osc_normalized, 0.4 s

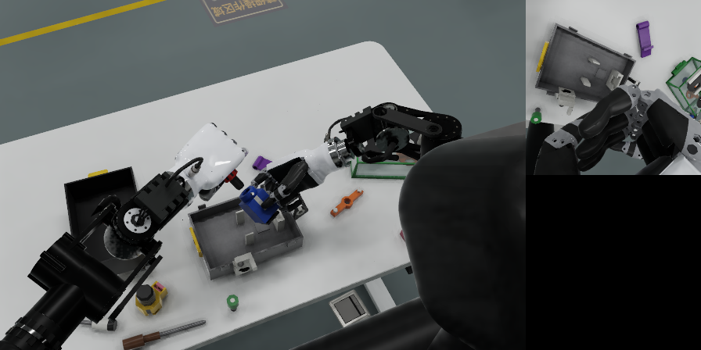R 412 -3 185, -19 96 21, 72 28 -64, 40, tips -68 109 188, -75 172 205, -73 119 151, -92 124 140, -112 129 130. L 457 30 232, 8 -36 -93, 39 -85 36, 26, tips 49 114 185, 52 177 195, 53 126 143, 74 131 135, 94 134 126. Camera -26 173 968, 51 -22 -83, -39 -92 0

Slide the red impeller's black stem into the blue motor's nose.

[0.000, 0.001, 0.002, 0.000, 0.000, 0.000, 1.00, 0.000, 0.000, 0.000, 0.000, 0.000, 0.000, 0.000, 0.000, 0.000, 0.000, 0.000, 0.000, 0.000, 0.000, 0.000, 0.000, -0.001, 0.001, 0.000, 0.000, 0.000, 1.00, 0.000, 0.000, 0.000, 0.000, 0.000, 0.000, 0.000, 0.000, 0.000, 0.000, 0.000, 0.000, 0.000, 0.000, 0.000]
